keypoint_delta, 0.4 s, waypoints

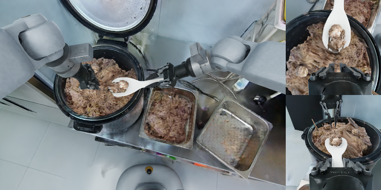R 18 548 296, -81 59 0, -1 0 100, 31. L -177 557 282, 19 97 11, 11 9 -99, 16. Camera 876, 0 91 40, 100 0 0

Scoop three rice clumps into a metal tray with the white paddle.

R494494493504505530504505469 L490502490500501495499500504
